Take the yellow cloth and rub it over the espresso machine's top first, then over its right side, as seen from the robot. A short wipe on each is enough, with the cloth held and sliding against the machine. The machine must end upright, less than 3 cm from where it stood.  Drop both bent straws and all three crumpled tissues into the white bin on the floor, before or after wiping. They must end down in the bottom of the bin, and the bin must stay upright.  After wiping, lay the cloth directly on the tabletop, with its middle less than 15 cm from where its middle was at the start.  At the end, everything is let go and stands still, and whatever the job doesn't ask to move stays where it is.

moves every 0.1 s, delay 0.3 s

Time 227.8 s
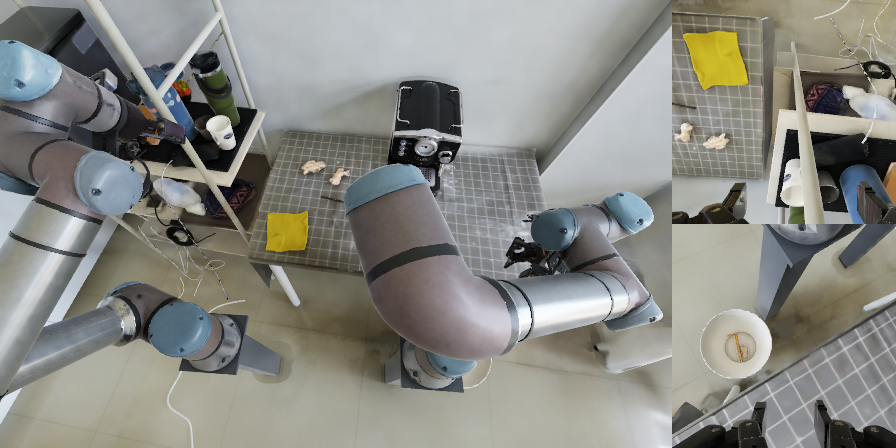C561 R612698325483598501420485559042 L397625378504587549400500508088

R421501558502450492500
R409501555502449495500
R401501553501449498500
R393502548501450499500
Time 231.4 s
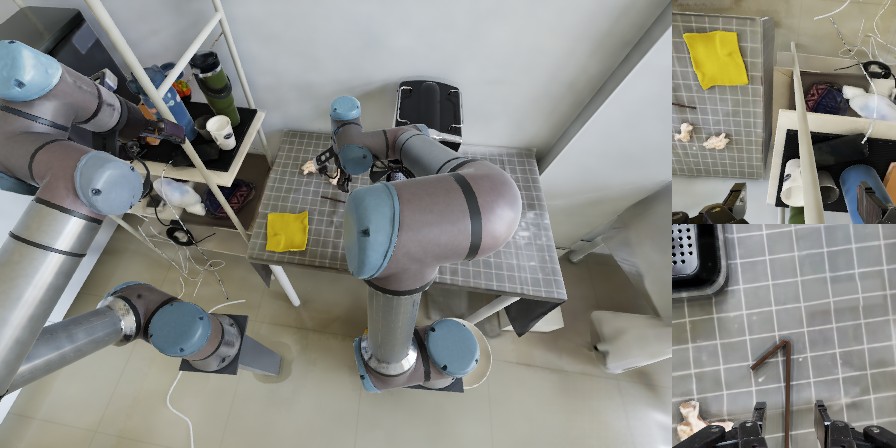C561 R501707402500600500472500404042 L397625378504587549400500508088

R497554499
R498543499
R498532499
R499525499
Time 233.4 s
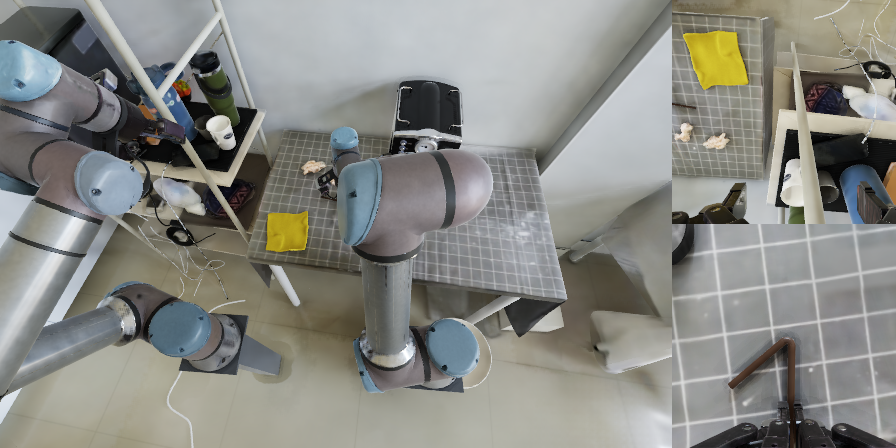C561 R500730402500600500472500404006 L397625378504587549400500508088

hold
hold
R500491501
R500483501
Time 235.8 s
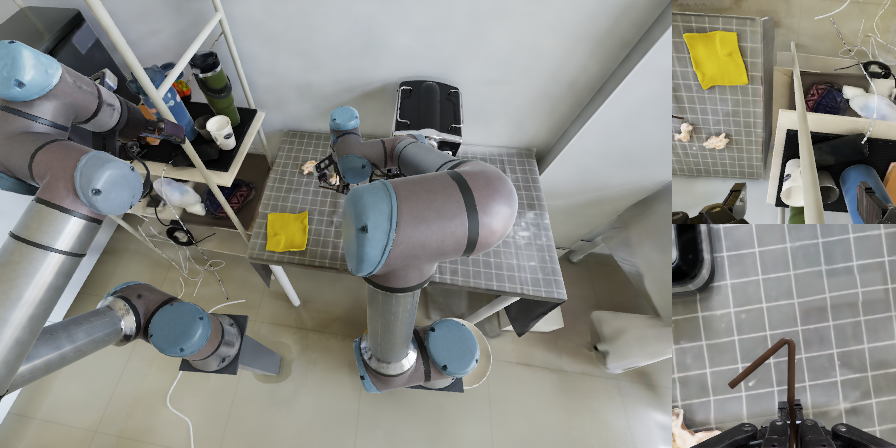C561 R500710397500600500469500405006 L397625378504587549400500508088

R577486437500522500494
R595489448500522500494
R607490458500522500494
R613492466500521500494
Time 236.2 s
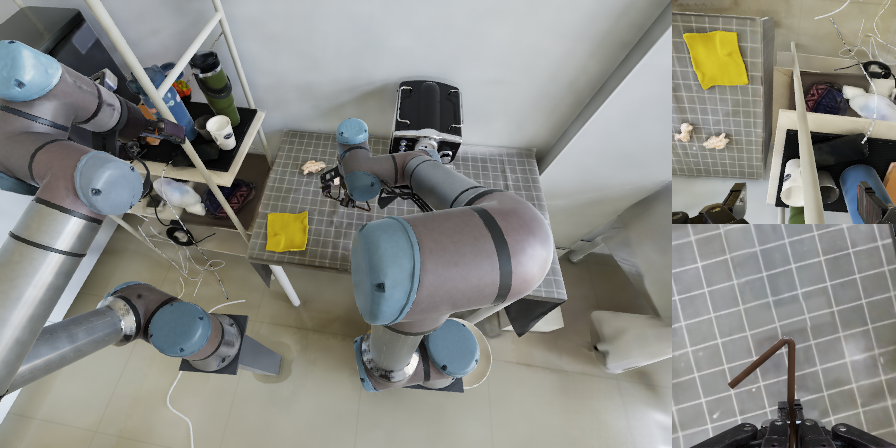C561 R509706380500600500456500410006 L397625378504587549400500508088

R617493470500520500494
R619493472500520500494
R620493473500520500494
R620493473500520500494
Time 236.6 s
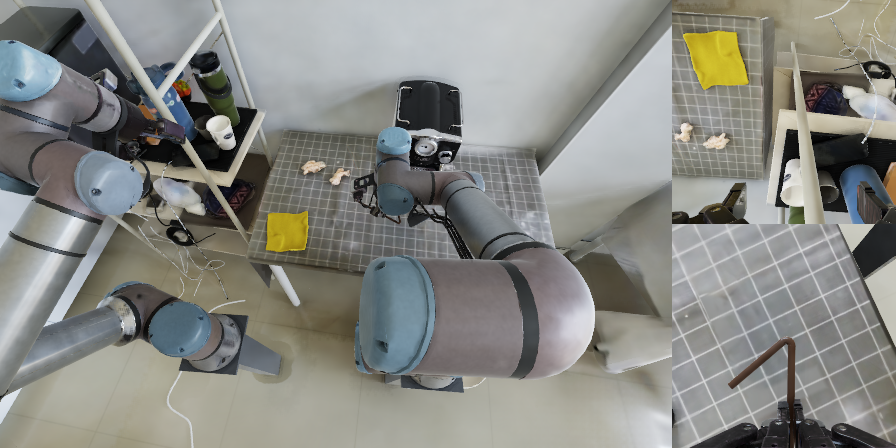C561 R535704371500600500440500420006 L397625378504587549400500508088

R620493473499520500494
R619494469499520500494
R618494464499521500494
R615496455500522500494
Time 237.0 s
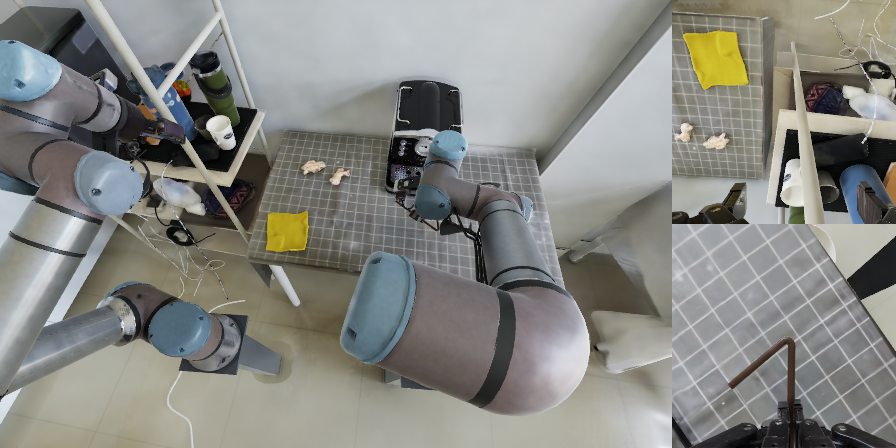C561 R565702365500600500428501431006 L397625378504587549400500508088

R611496447500523500494
R603499434500523502494
R595501424500522505494
R581505411501521507494
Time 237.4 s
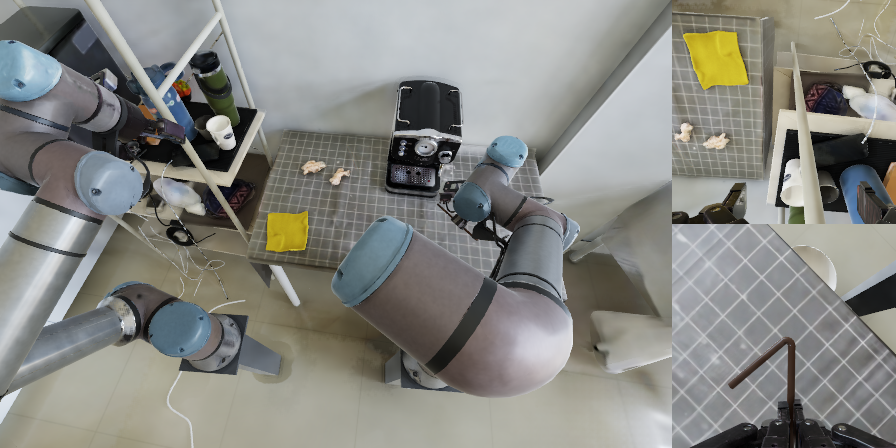C561 R593700357500600500417500445006 L397625378504587549400500508088

R570507402501519509494
R554510393502518510494
R541512387502517510494
R528520384502517511494
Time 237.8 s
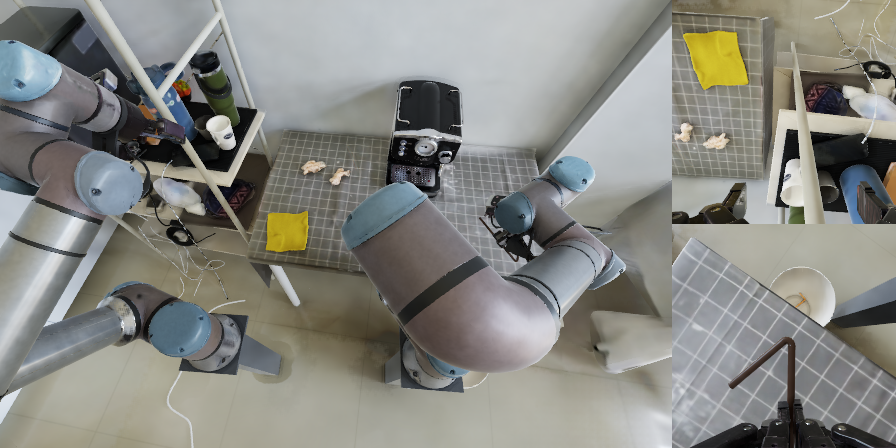C561 R614700341497600500409498459006 L397625378504587549400500508088

R519527383502517511494
R510543390502518512494
R504557396502519512494
R497576413502520513494
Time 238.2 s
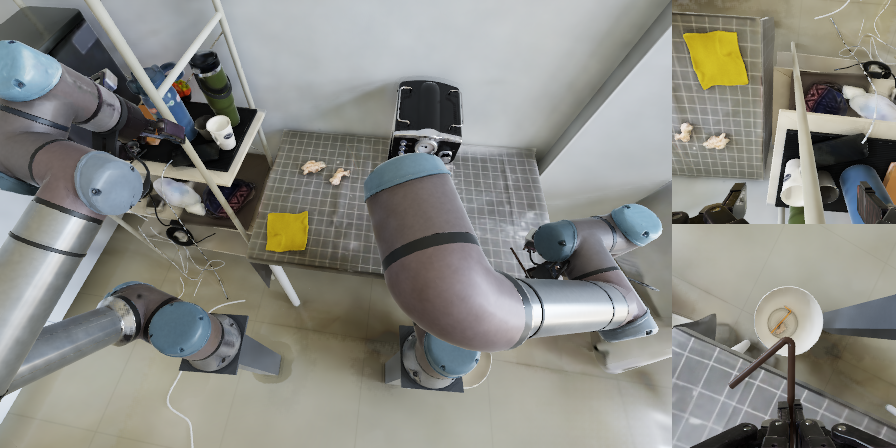C561 R627704311488599503404489475006 L397625378504587549400500508088

R492591427503521513494
R487604448503521513494
R483612465503521513494
R479617482502519512494
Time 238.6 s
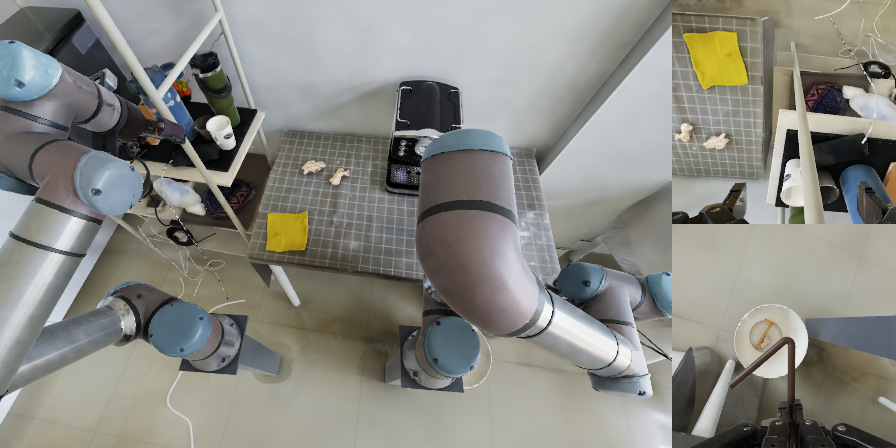C561 R628718287479598507403480490006 L397625378504587549400500508088

R476619495502518512494
R474621505502517511494
R473621511502517511494
R473621515502516511494
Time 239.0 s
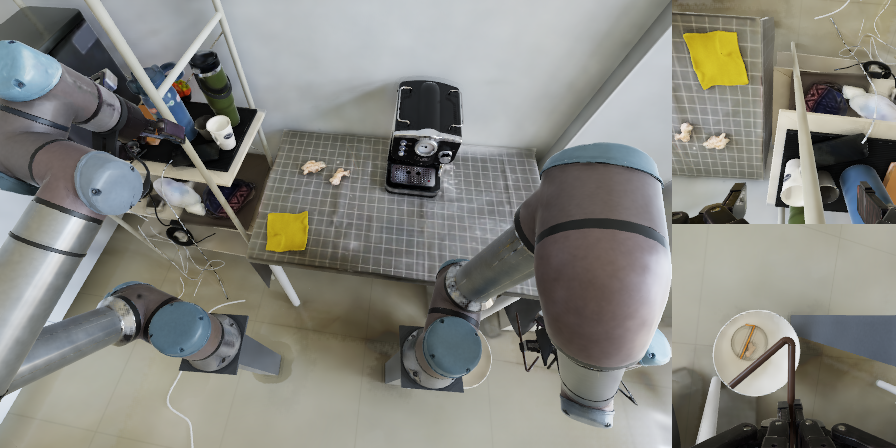C561 R626742279472595513404471504006 L397625378504587549400500508088

R472621516502516510494
R473620517501516510494
R473618517501515510494
R476607516501514509494
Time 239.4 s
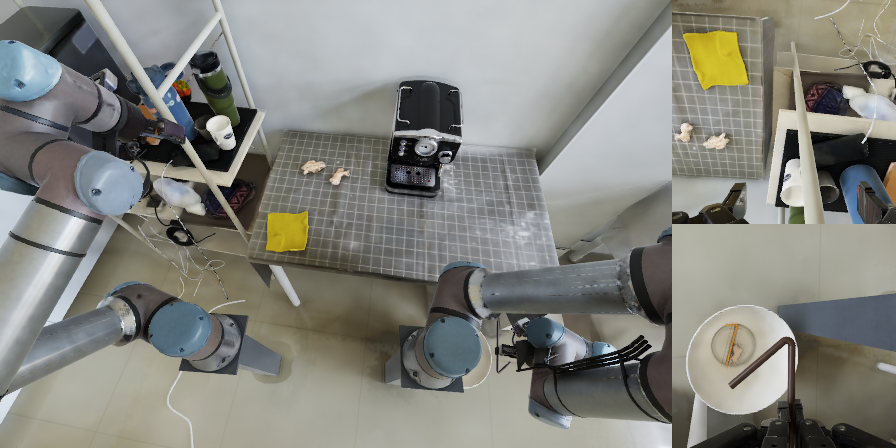C561 R620774281465592519410461518006 L397625378504587549400500508088

R478596514501512508494
R482574512501510506535
R486556509501507505535
R490536506501505503535
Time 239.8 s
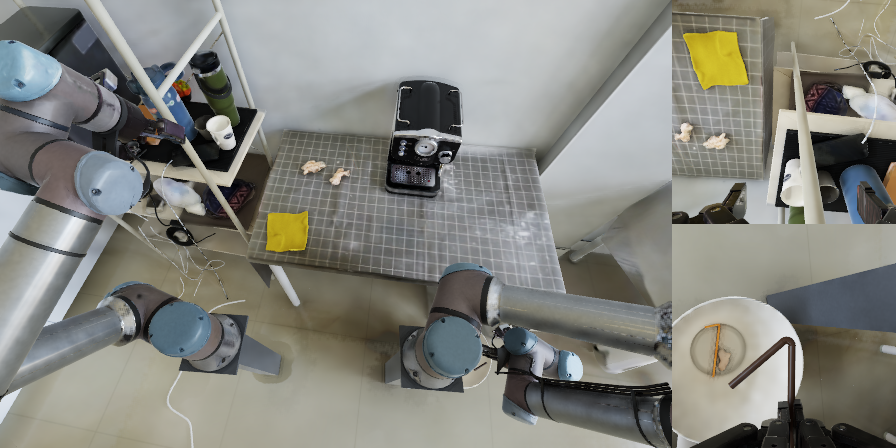C561 R614802284460588525416454528006 L397625378504587549400500508088

R494521504501503502535
R496511503500502501530
R498506502500501501516
R498503501
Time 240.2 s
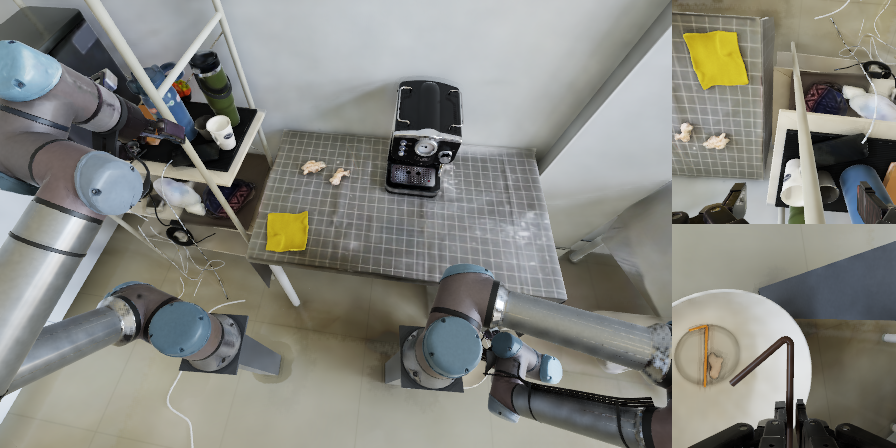C561 R611814286459587527419451533025 L397625378504587549400500508088

R499501501
hold
hold
hold
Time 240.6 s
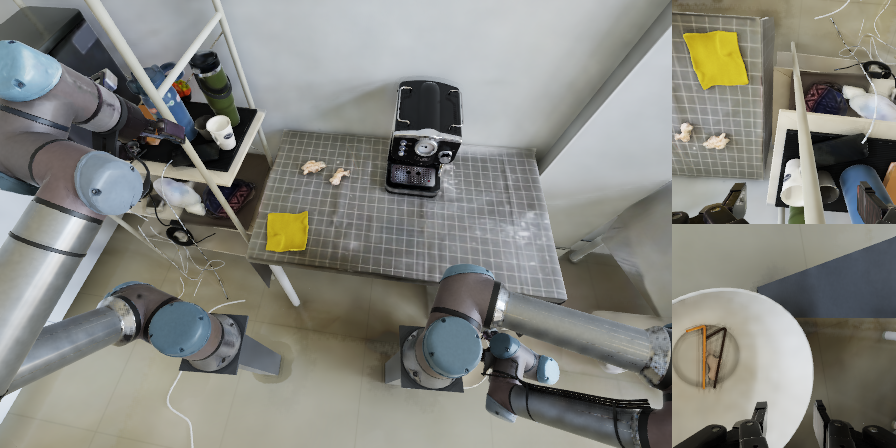C561 R611816286459587528420451534041 L397625378504587549400500508088

hold
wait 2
R501493499500500499537
R503485498500500499537
R507463495500500499537
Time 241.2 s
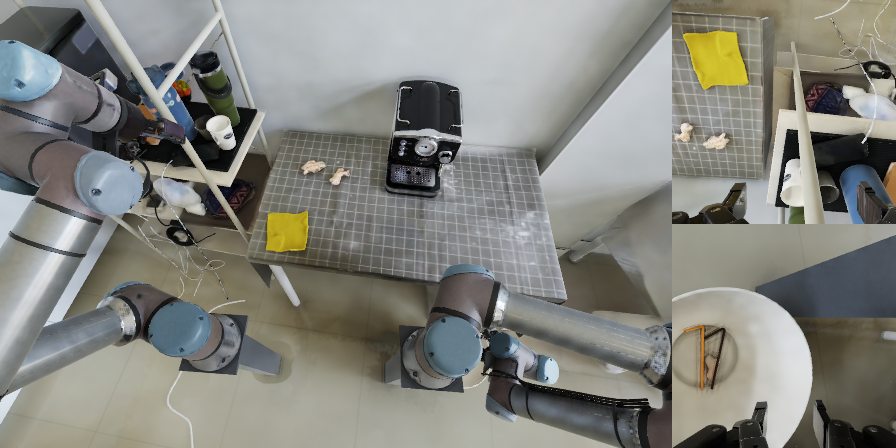C561 R611816286458586528420450533041 L397625378504587549400500508088

R510444493500500499537
R514421490500500500530
R516405489500500500516
R517393487
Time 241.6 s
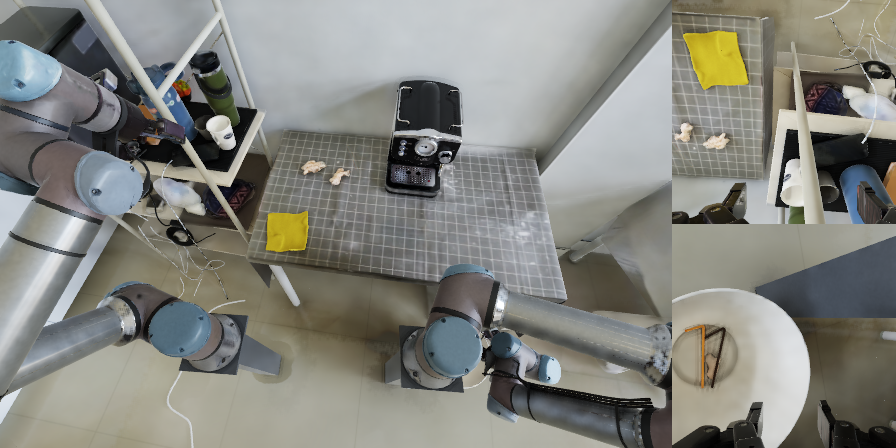C561 R611812286458587528420451533054 L397625378504587549400500508088

R518386487
R518383487
R518381487
R518381487
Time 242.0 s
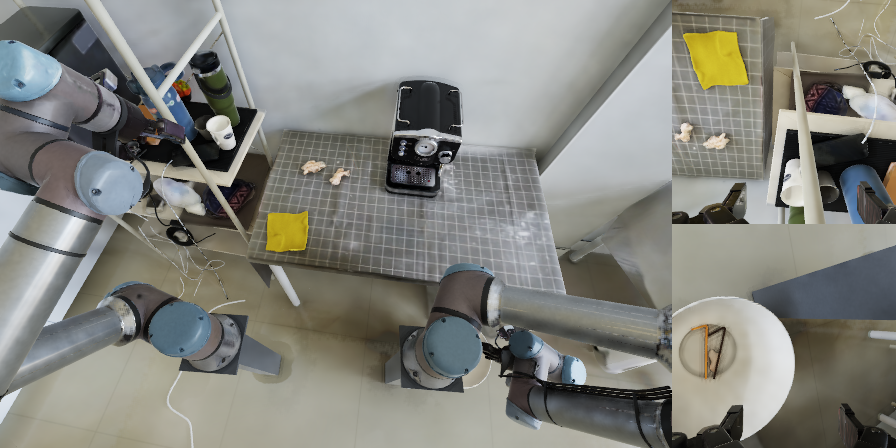C561 R616787283458587528420451533078 L397625378504587549400500508088

R517380487
R518380486
R518379486
R517379491
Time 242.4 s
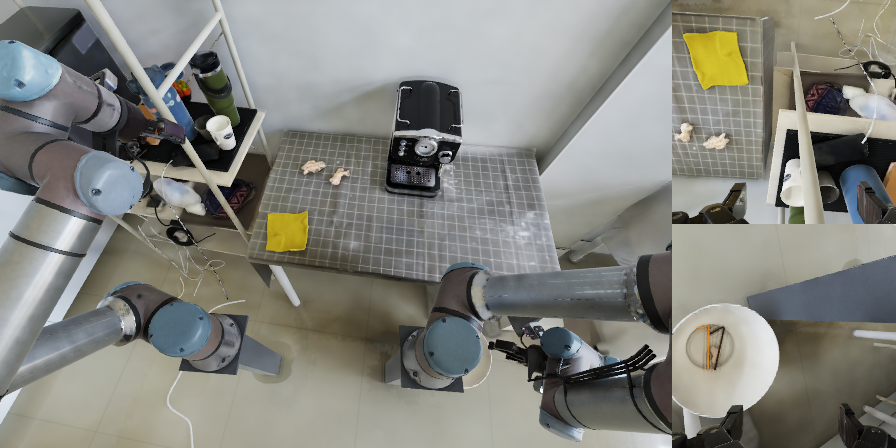C561 R621759280458586528420450533078 L397625378504587549400500508088

R516379495
R511387510499500499500
R506395523499500498500
R499413545495498491500
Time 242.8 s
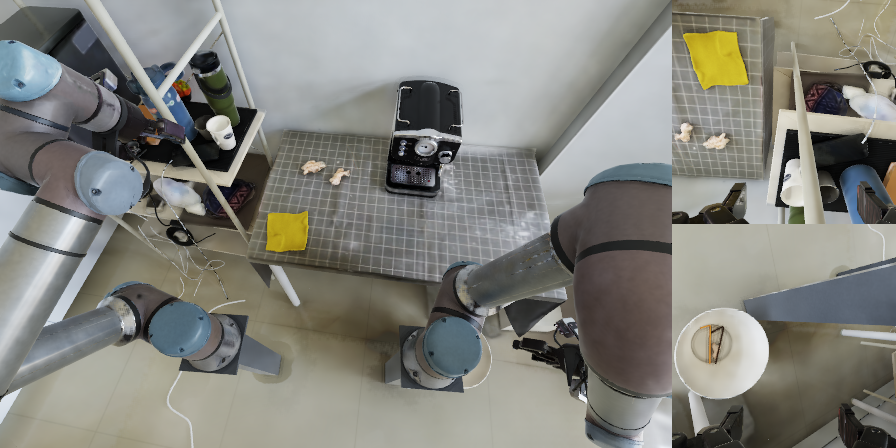C561 R625734277458586528420450533078 L397625378504587549400500508088

R493427562491497485500
R485448582488496480500
R479465596487495477500
R470480605487495477500
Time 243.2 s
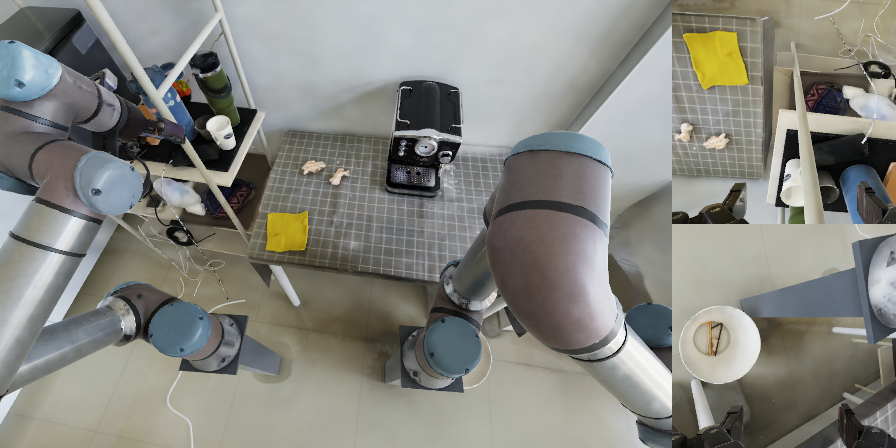C561 R627709282460588526418453534078 L397625378504587549400500508088

R464489609487495477500
R453495607488495477500
R444498604488495477500
R432500597492496480500
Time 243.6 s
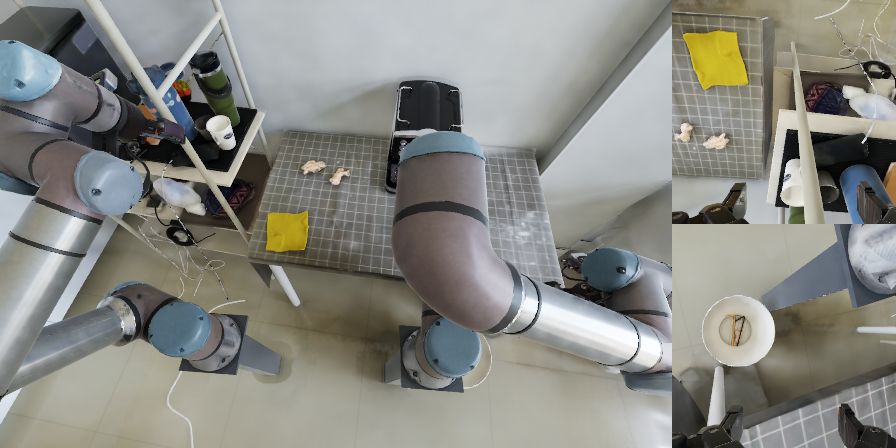C561 R622699307477597513410474534078 L397625378504587549400500508088

R423500591495496483500
R414501584501497488500
R407501577505498491500
R401502570507498494500
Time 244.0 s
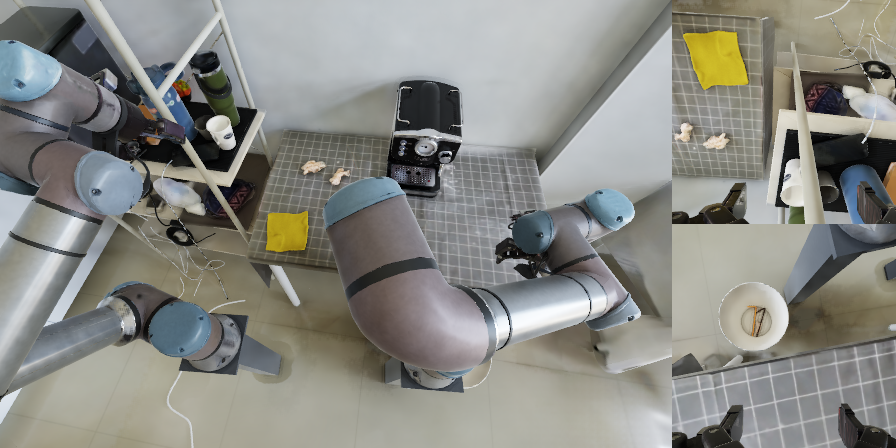C561 R608698332494600503405494532078 L397625378504587549400500508088

R396502564509498496500
R392502558509498497500
R389503553509498497500
R388503550509499498500
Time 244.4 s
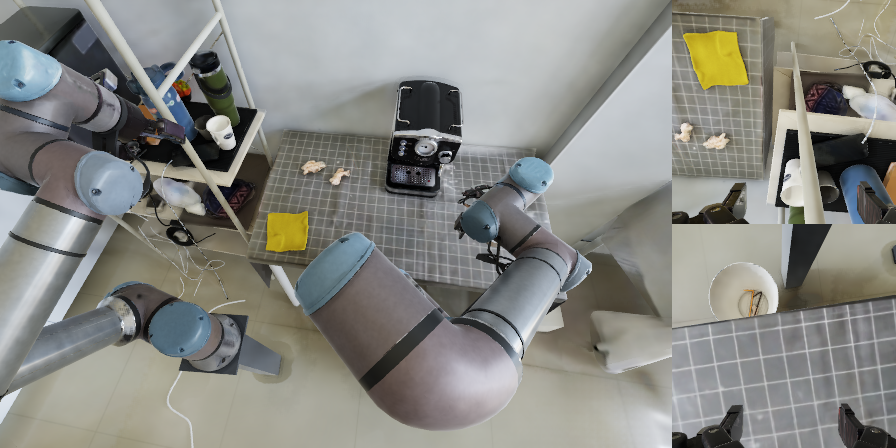C561 R589699349501600506405500530078 L397625378504587549400500508088

R387503547509499498500
R387503547509499498500
R387502547509499498500
R387502547509498497500
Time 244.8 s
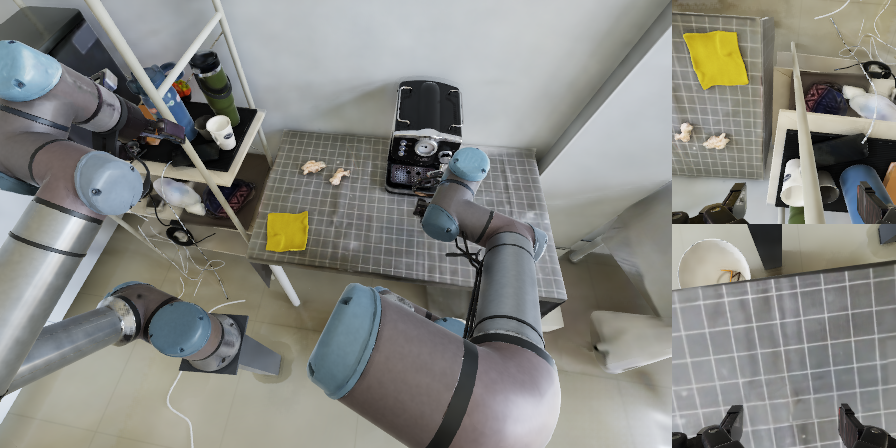C561 R560700364504599514404500529078 L397625378504587549400500508088

R386502547509498497500
R386502548509498497500
R386503549509499498500
R391505556510499498500
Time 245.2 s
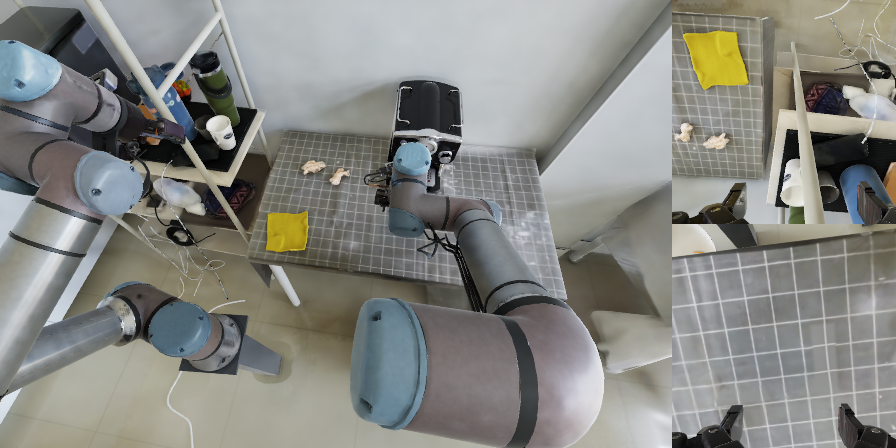C561 R536700374506598520404500528078 L397625378504587549400500508088

R396507563510499498500
R413510574510498497500
R428512583510498497500
R451514583509498497500
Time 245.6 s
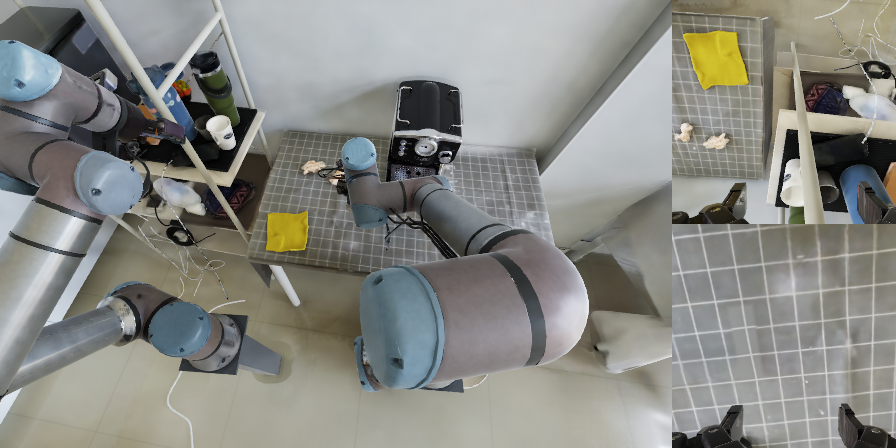C561 R507701388508596528404500526078 L397625378504587549400500508088

R470514581508499498500
R485513566506499498500
R495510552504499499500
R499507534
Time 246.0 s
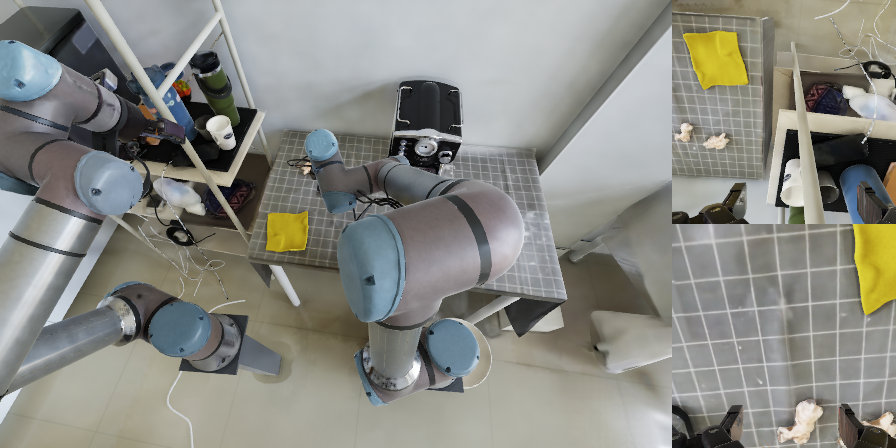C561 R492703404509593535403500525078 L397625378504587549400500508088

R501504521
R501502512
R501501507
R501500503
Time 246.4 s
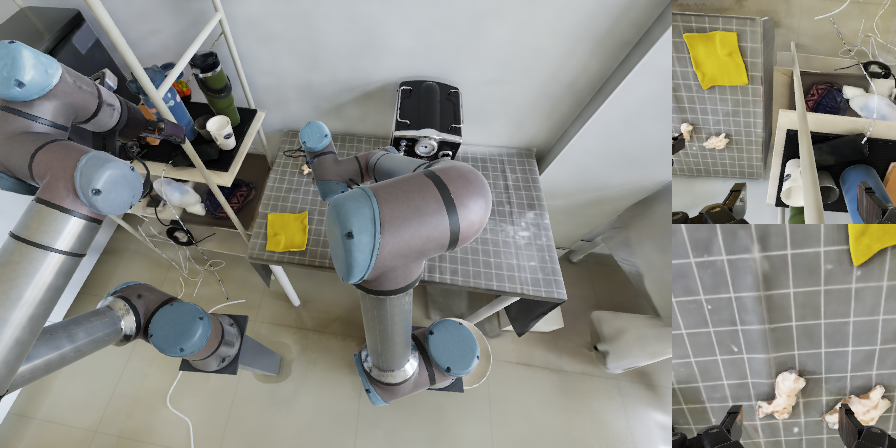C561 R489706418510592539403500524078 L397625378504587549400500508088

hold
hold
hold
hold
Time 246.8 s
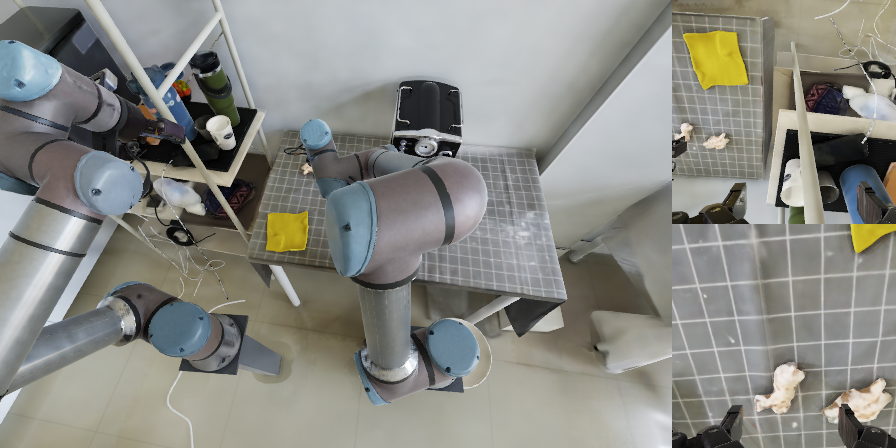C561 R489706420510591539403500524078 L397625378504587549400500508088

hold
hold
hold
hold
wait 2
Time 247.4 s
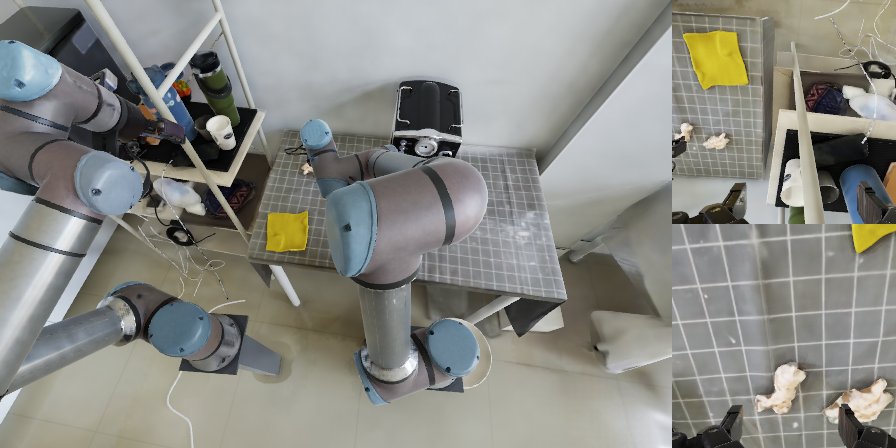C561 R489706420510592539403500524078 L397625378504587549400500508088

hold
R501507504
R501514507
R503532514
R505548522
R506555525
R506558526
R505549522
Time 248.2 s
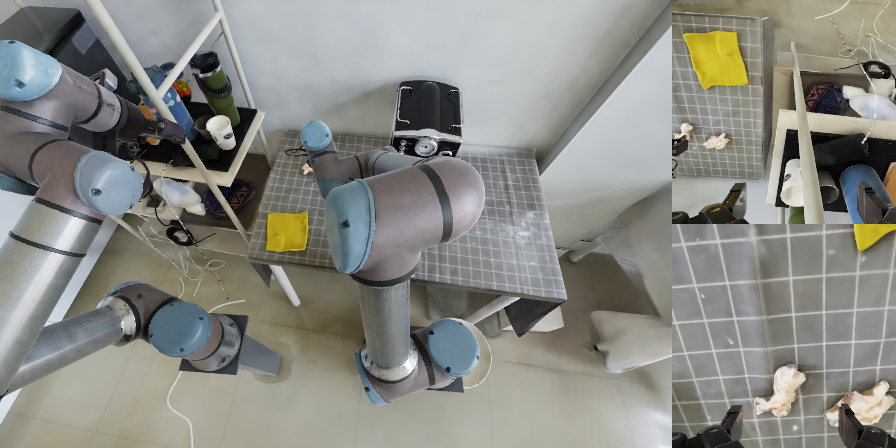C561 R489709421510592539403500524078 L397625378504587549400500508088

R504540518
R503530514
R503523511
R502516508
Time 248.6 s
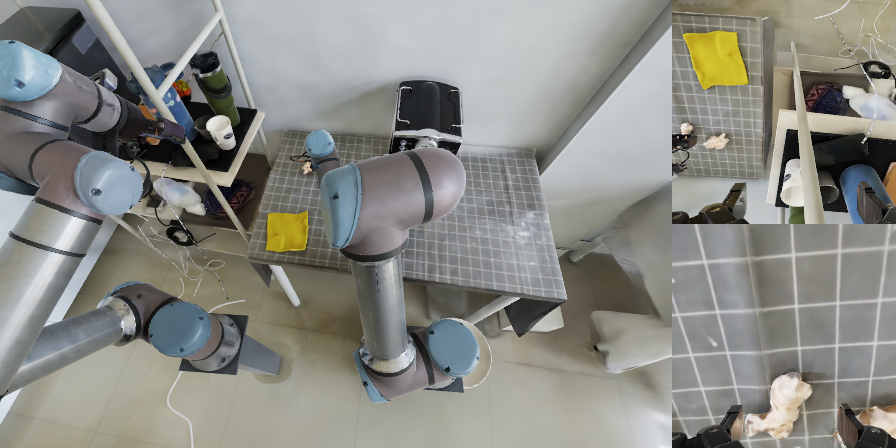C561 R491722426510592539403500524078 L397625378504587549400500508088

R502510505
R502506503501501500460
R501504502501501500460
R501502502500501500460
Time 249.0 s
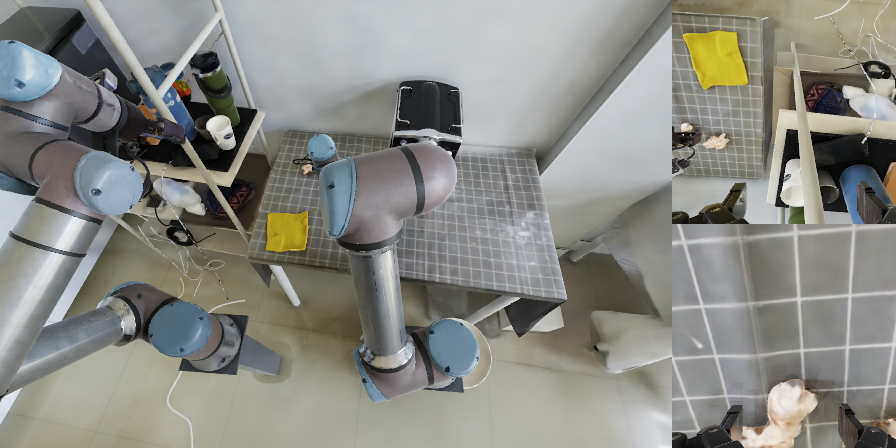C561 R491728429510592539403500524078 L397625378504587549400500508088

R501502501
R501502500500500500460
R501501500500500500460
R501501500500500500460
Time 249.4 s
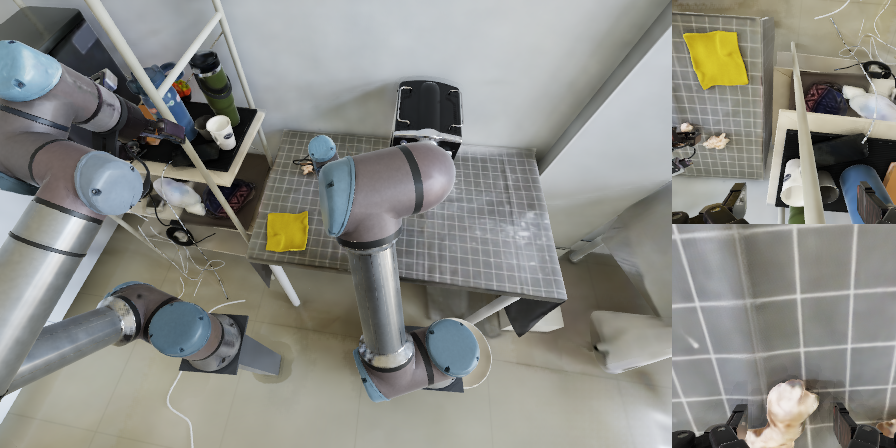C561 R491729430510591540403500524064 L397625378504587549400500508088

R501500500500500500462
R500500500500500500465
R500500500500500500475
R500500500500500500475
